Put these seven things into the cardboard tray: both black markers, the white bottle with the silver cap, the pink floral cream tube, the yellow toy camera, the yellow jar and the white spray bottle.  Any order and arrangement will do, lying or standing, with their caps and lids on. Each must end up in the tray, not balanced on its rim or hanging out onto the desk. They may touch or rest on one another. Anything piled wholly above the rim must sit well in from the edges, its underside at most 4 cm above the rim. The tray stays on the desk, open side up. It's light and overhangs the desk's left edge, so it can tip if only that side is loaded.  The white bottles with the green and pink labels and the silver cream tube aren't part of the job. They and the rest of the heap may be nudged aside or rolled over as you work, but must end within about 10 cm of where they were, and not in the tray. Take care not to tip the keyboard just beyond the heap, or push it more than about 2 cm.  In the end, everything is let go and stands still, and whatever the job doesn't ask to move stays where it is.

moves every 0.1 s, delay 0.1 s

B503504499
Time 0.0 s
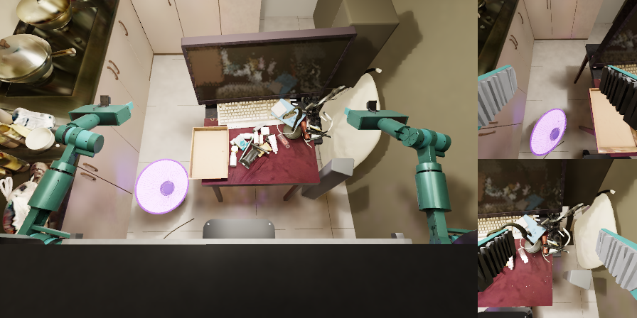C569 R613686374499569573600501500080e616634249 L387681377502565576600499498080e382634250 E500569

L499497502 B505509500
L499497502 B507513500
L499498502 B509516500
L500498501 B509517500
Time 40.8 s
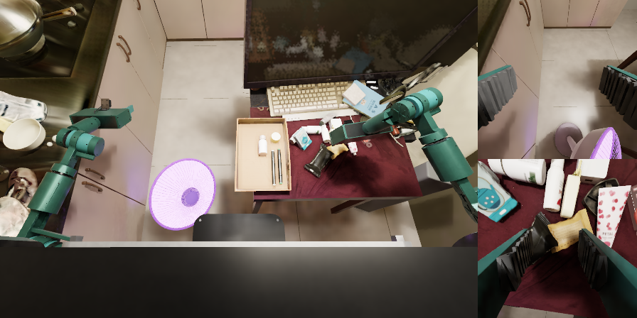C568 R598689345493597524598502519044e641625270 L388682378502565576600499498080e384634250 E500568

R540501516504498500500
R527501510503498501500
R518501506
R508501503e501500498
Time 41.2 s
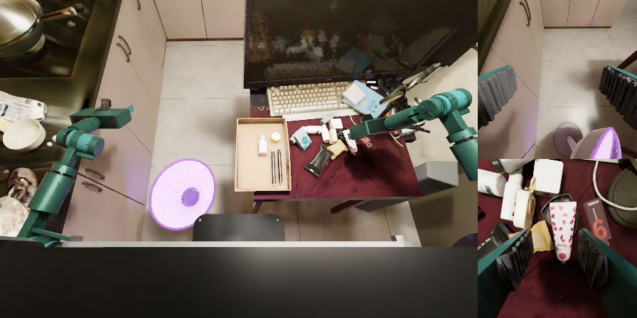C568 R610689350492596528598502521044e650621268 L388682378502565576600499498080e384634250 E500568

R502500501
hold
hold
hold
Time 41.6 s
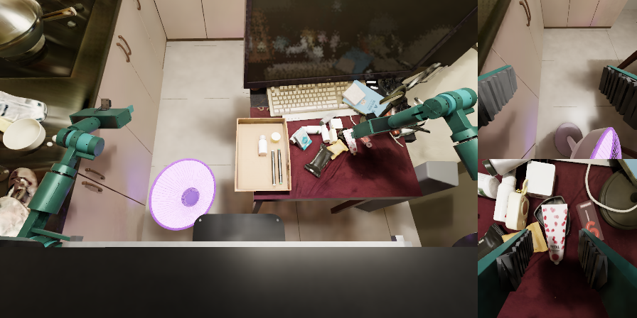C568 R613688351493596528598501521044e650621268 L388682378502565576600499498080e384634250 E500568

hold
R498504498500500495500
R497506495500500490500
R496514498500501490500
R496521501500501492500
R498525504500500496500
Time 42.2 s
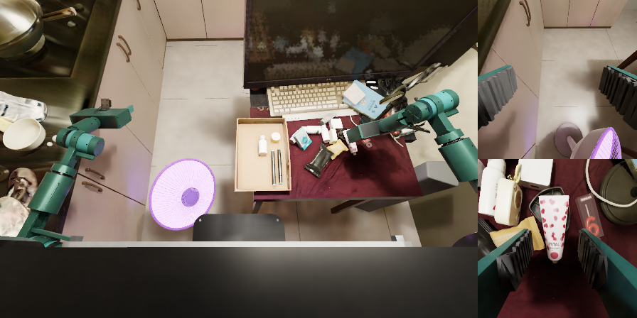C568 R612693349505596528597489521044e645623269 L388682378502565576600499498080e384634250 E500568

R500526508
R501520506
R500513504
R500507502500500500495
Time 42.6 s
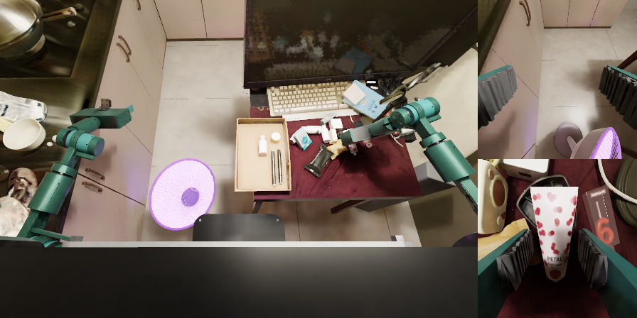C568 R612702351507596528597487520044e641625270 L388682378502565576600499498080e384634250 E500568

R500503501500500500495
R500501501500500500490
R500501501500500500490
R500501500500500500490
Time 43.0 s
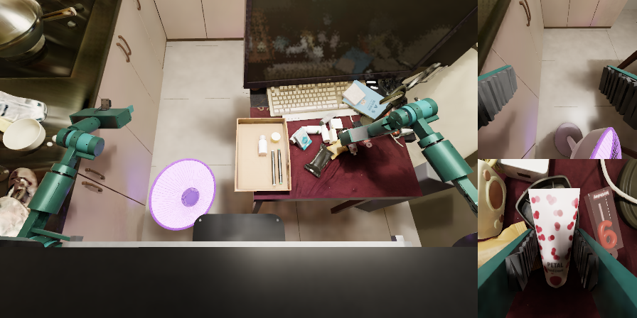C568 R612703352507596528597487520033e640625270 L388682378502565576600499498080e384634250 E500568

R500500500500500500490
R500500500500500500490
R500501500500500500490
R500501500500500500495
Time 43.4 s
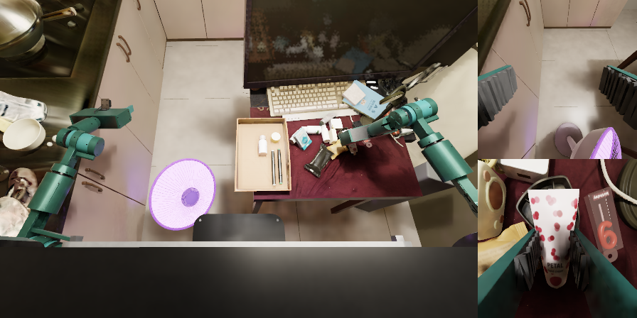C568 R612703352507596528597487520029e640625270 L388682378502565576600499498080e384634250 E500568

R500493500500500500495
R500487500500500500495
R499478500500500500505
R498470500
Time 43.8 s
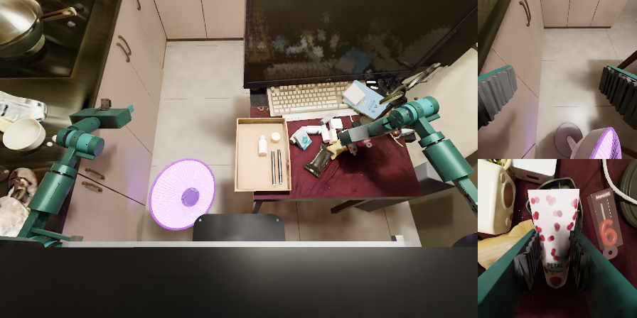C568 R610699351506596527597488521029e641625271 L388682378502565576600499498080e384634250 E500568

R489469497499501500500
R481471494
R470481491498502501500
R463491488497503502500
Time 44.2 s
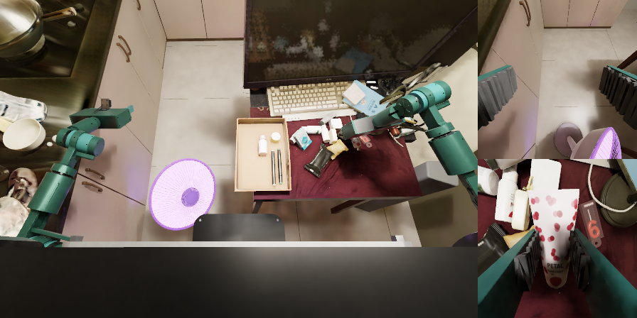C568 R604687349507596526597488519029e638624274 L388682378502565576600499498080e384634250 E500568

R454496486496503502500
R449499485495504502500
R443500483495504502500
R441500481495504502500
